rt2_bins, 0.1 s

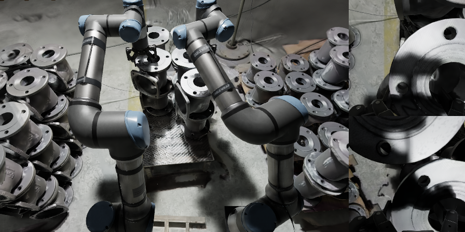R 711 -105 389, 11 -2 -99, 19 98 0, 74. L 679 182 388, 0 0 -100, 16 -99 0, 79. Camera -99 9 1069, 56 2 -83, 1 -100 -1

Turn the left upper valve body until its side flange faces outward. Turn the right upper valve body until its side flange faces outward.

0 123 130 127 128 129 121 42 124 125 128 128 128 148 29
